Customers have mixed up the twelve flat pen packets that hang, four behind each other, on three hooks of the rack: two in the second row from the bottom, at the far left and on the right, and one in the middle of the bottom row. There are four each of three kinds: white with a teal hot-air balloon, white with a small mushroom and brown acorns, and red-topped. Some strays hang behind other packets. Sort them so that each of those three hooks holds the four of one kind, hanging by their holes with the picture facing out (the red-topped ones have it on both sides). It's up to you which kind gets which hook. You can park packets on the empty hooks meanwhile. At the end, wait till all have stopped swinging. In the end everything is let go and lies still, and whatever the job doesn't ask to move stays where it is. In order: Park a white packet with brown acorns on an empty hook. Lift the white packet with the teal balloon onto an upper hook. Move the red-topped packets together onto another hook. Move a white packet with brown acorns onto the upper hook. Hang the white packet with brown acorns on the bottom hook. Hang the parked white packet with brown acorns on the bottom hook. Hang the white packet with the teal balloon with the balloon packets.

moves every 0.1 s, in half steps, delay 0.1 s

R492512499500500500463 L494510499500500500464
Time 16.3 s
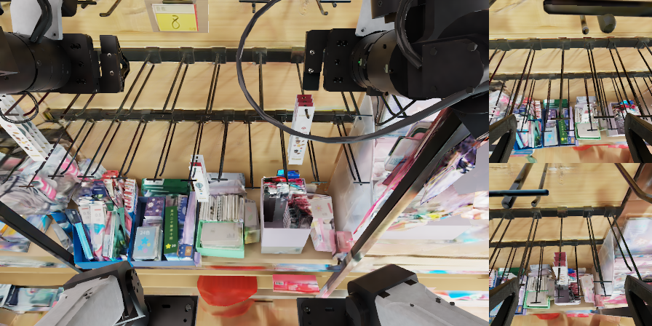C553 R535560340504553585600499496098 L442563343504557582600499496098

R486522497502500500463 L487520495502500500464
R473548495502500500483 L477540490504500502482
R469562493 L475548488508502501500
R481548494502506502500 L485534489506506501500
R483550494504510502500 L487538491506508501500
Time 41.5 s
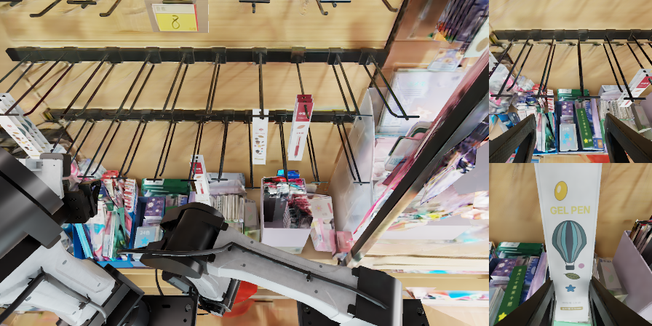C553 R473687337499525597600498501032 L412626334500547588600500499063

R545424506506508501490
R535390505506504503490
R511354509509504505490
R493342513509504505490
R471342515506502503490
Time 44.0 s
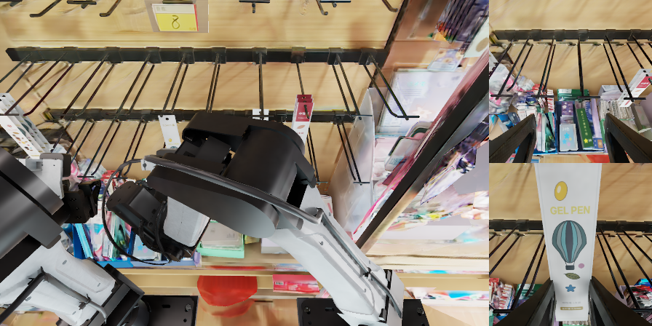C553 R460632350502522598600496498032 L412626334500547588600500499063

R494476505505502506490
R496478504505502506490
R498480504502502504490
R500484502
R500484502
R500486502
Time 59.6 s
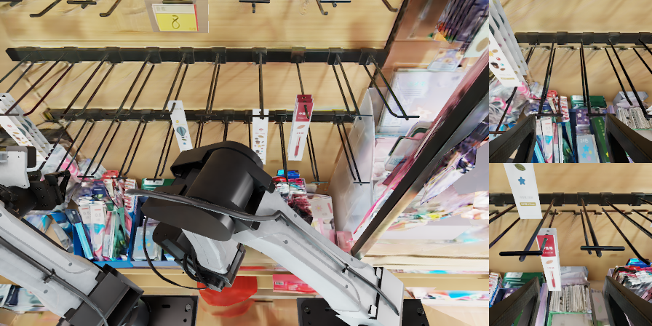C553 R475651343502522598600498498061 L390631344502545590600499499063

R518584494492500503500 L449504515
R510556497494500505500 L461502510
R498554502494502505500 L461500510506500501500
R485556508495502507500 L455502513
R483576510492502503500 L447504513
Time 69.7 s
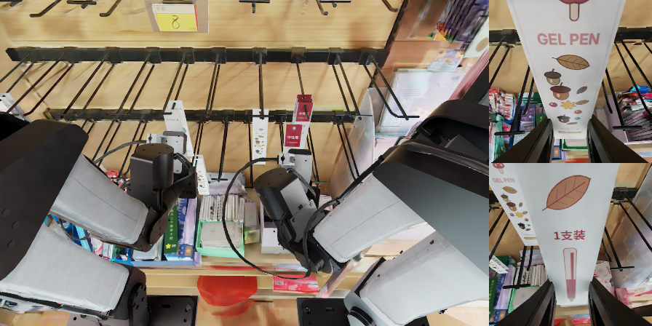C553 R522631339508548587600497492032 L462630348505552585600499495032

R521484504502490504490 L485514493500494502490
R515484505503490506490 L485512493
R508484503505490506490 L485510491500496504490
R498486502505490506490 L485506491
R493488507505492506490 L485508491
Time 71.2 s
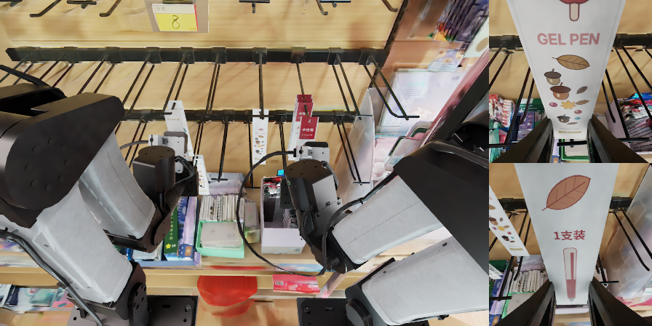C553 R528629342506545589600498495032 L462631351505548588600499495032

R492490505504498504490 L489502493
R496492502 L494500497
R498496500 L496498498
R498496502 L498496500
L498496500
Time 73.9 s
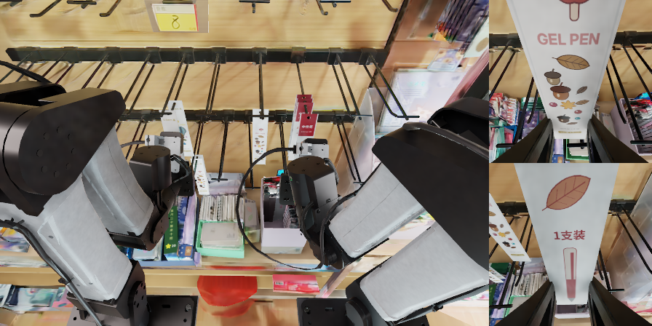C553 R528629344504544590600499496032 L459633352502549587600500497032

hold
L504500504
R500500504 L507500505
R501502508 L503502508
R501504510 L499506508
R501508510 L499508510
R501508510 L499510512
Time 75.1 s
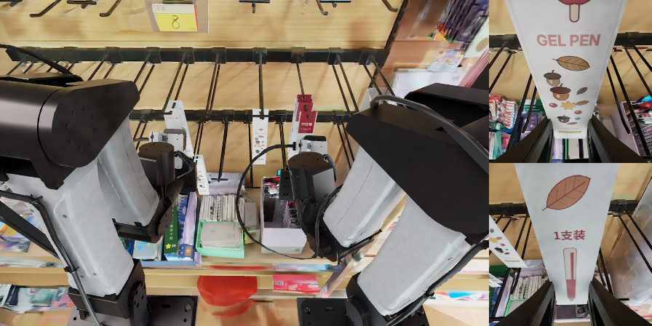C553 R528631348504544590600500496032 L460634356502548587600500497032

hold
hold
R499504506502498500490 L499504508502500498490
R499506514506500499490 L502506518506500497490
R502512520506500497490 L501510526508500497490
R502512520506500497490 L501512526506500499490
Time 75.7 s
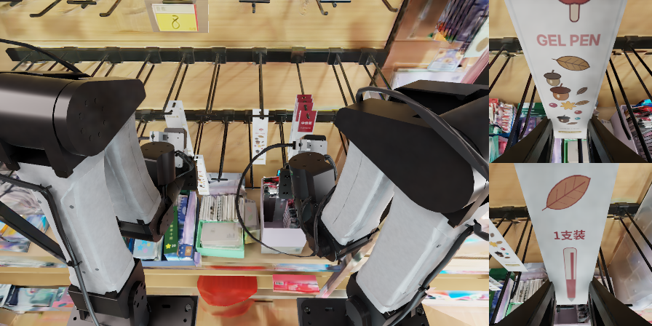C553 R528630349503542591600500496032 L460635357503546589600500497032

R503510514 L498508518
R501508510504498498490 L497504514504500500490
R501504510 L497502512
R501508512504500498490 L497508514504500500490
R499504514506500497490 L497504508
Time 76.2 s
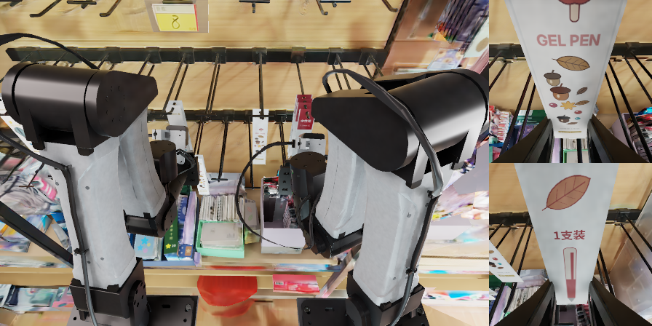C553 R528632353504537593600500496032 L460636362504542591600499496032

R501508514 L496506502
R503508510502500496490 L498504498
R502504504
R502506498 L496502498
R502504496 L496502498
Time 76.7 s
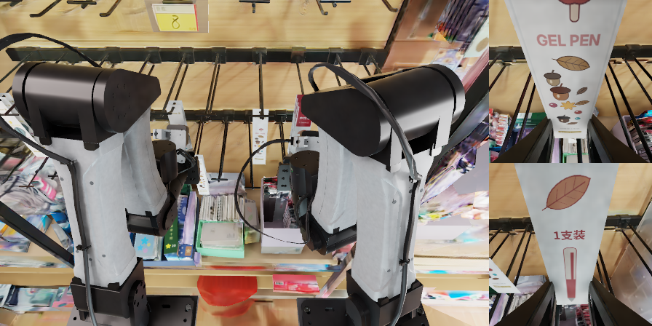C553 R528632357504533594600500496032 L461636364504541591600499496032

R502504496
R502504496
R502504496
R502504496
R502504496
R502504496
R502504496
R502502496
R502502496
R502502496
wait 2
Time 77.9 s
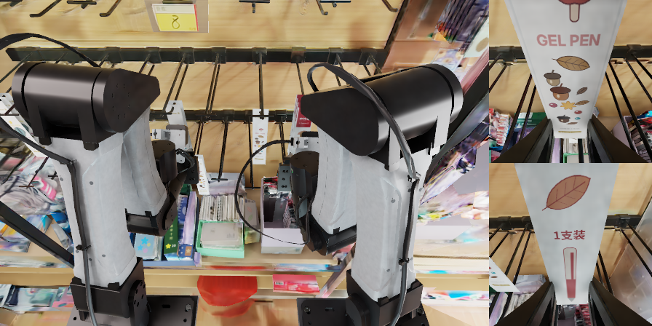C553 R529632356504533594600499496032 L460636364504541591600499496032

hold
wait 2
R497500494500500502530 L503500494498500500531
R495500488498498502530 L505502491498500500531
R493498471496498502524 L504500483496500500525
R490492457 L504500478
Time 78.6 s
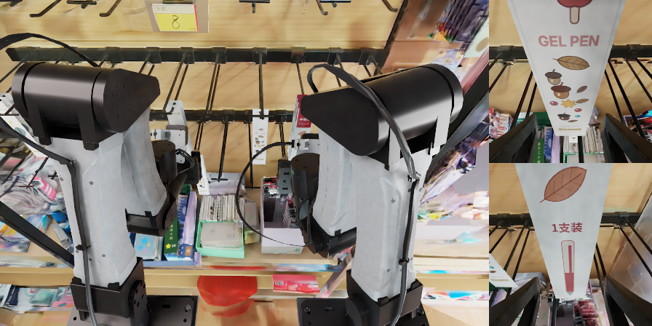C553 R529633355504534594600498496060 L460636364504541591600499496061

R462486458 L503494468494500499500
R436486466506502503500 L502486464494500499500
R440484480511506505500 L503482470
R445484497515512505500 L493482473498500498500
R439486512517516504500 L481488468
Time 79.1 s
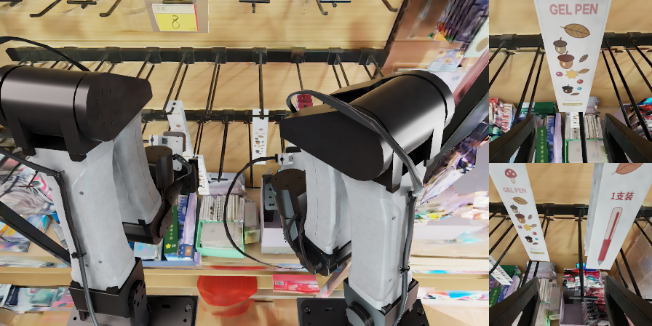C553 R520633346498537593600498503061 L459637357504546589600500496061

R425492516517514504500 L472486467498500498500
R451492511514514503500 L479488476
R453492511512514503500 L475488487
R443494510510512501500 L463490490
R421494512512508503500 L453494489500504502500
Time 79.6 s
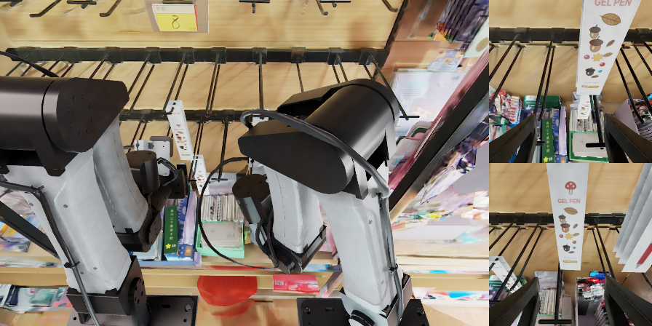C553 R505632348500529596600498500061 L452636352501549587600499500061

R443492510511508505500 L475494490500508502500
R444494508510510503500 L477492492502510502500
R437496508510510501500 L469492491502510502500
R416494508512508503500 L457492488502508502500
R442494506510508503500 L477490492504510502500
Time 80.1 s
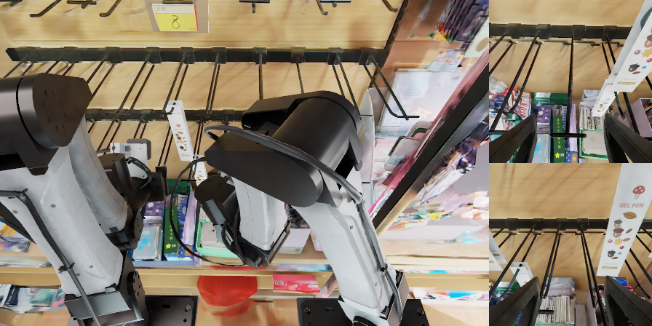C553 R490632350500523597600498500061 L441636350499550587600499502061

R444494506510508503500 L478488496508512501500
R434498507508508501500 L470488497510512501500
R414496507510506501500 L457490496510510501500
R436494502508504503500 L478494500508512501500
R440494504510506501500 L474488505510514503500
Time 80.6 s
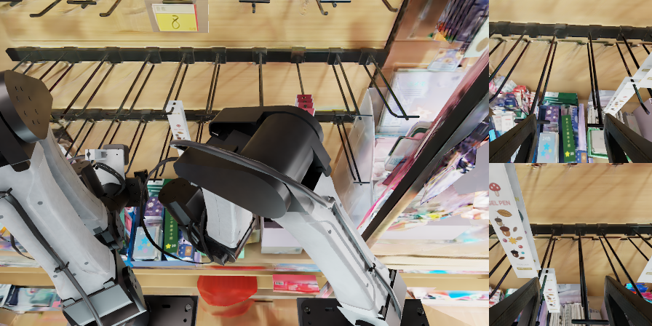C553 R476632352501518598600499499061 L431636348498547588600498503061

R434498507510506499500 L464490504512512503500
R422500506510504497500 L454490503512510503500
R440500520508504497500 L458492500512512503500
R461502534506506497500 L462490502512512503500
R475504535504506496500 L472494501510512501500
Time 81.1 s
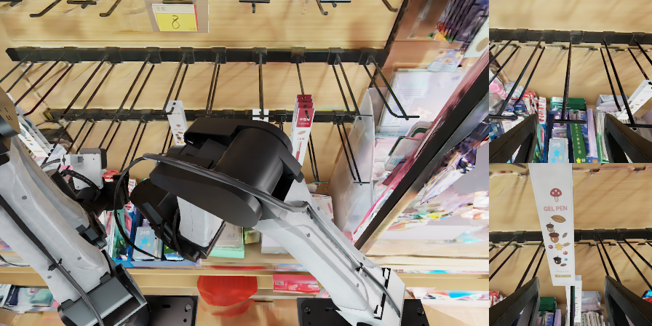C553 R462632355500513599600501499061 L420636346498542591600499503061

R490504537502506496500 L480494502508512501500
R497504534 L484494504506510501500
R497504532 L486494503504510502500
R492506525 L490496503504508500500
R490506521 L490494505504508502500
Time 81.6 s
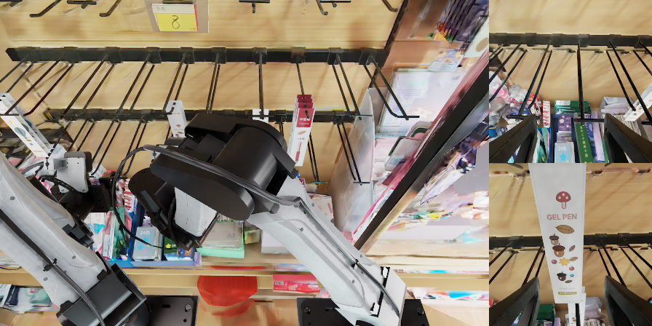C553 R462632361504512599600500496061 L414635346499539592600499501061

R490506521 L492494505504506502500
R490506523 L492494505502506502500
R490506523 L494496503
R490504517 L494494505
R489504511 L497490506504504502500
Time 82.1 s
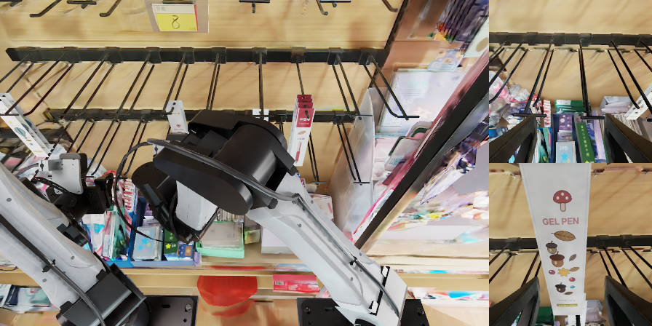C553 R462632365504512599600500496061 L412636345501539592600499500061

R491504507 L499490508504504502500
R490504505 L501490506
R492504505 L499492506
R492504505 L499492506
R494504505 L499492506
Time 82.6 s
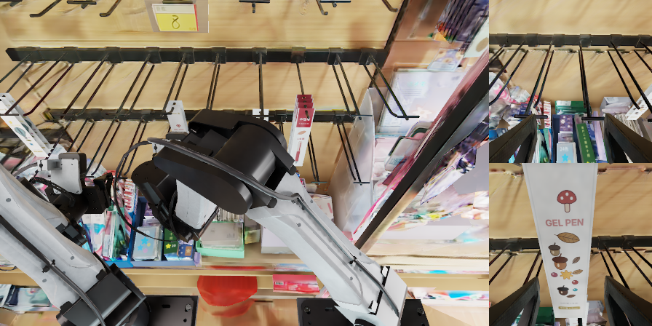C553 R461633365503512599600500497061 L412635346501539592600499499061

R496502502 L500494504
L500496502
hold
hold
R500500500500500500460
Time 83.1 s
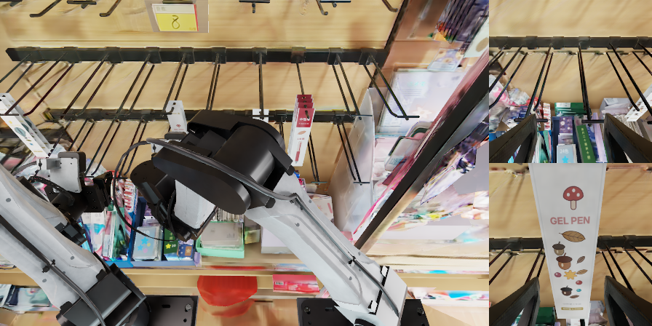C553 R460633366503512599600499497061 L412635346502538593600499498061

R500500500500500500460
R500500500500500500460
R500500500500500500468
R497500494496498500468
R497500488494498501468
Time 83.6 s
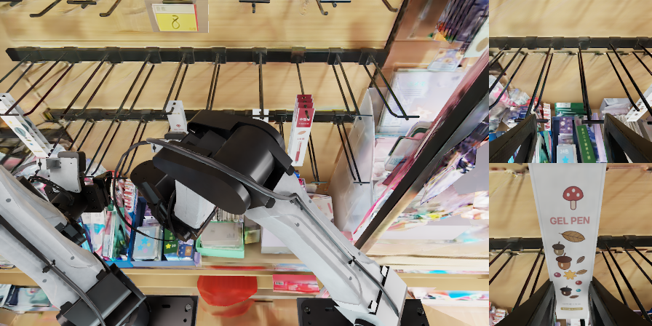C553 R460633366503512599600499497032 L412635346502538593600499498061

R496500480488498501490
R497498474484498504490
R497496472484498506490
R497496470485498510490
R495496470489496509490
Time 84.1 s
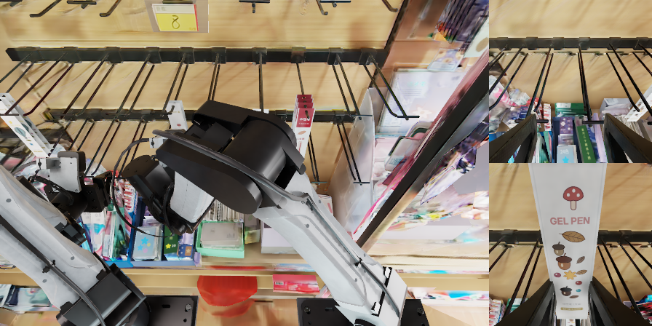C553 R461633365506520598600495495032 L412635346502538593600499498061

R495496470493496511490
R495494468497496508490
R496492462497496506490
R499486454498496504490
R499482450
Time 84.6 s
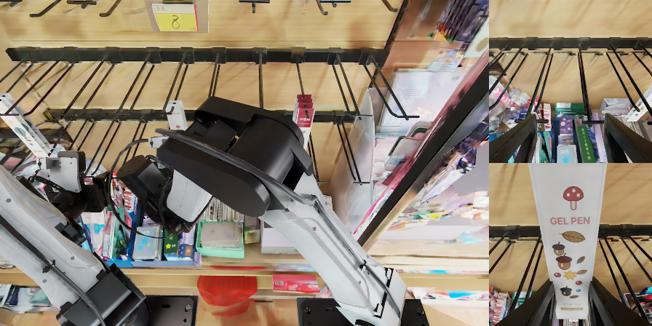C553 R460633362505525597600498496032 L412635346502538593600499498061

R501478448
R501474448
R500476438
R501480432
R515492426
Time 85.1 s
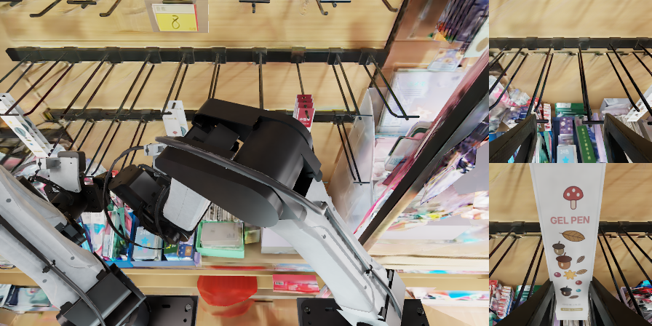C553 R460631355504525597600498497032 L412635346502538593600499498061

R530504423
R552514442503504506490
R567512465507506509490
R570516475507506511490
R566538477506506503490
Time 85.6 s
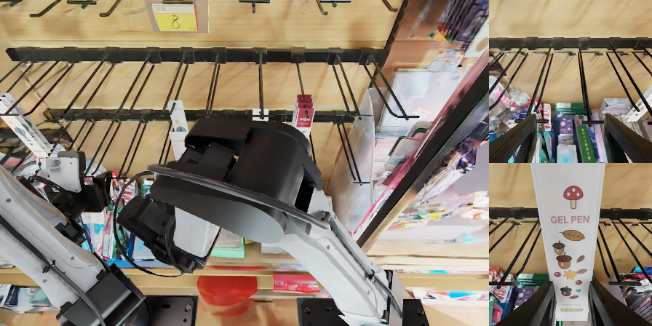C553 R466636344501526597600499500032 L412635346502538593600499498061

R564560479504506498490
R564578479501504494490
R555554484501504492490
R547552487501504492490
R541556490504504496490
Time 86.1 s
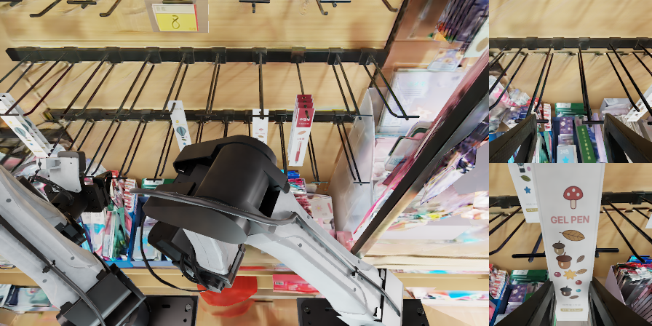C553 R474647341500525597600501499032 L412635346502538593600499498061

R547576489501504494490
R541554490501504492490
R530550495501504494490
R518552498
R520562496
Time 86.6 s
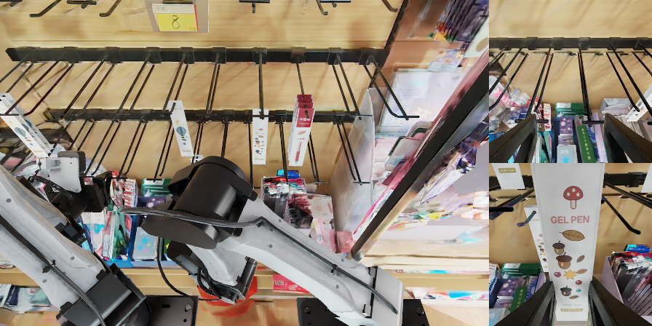C553 R480661339501524597600501499032 L412635346502538593600499498061

R518568496504504498490
R506568497
R504550498
R488544499
R466540501506502501490
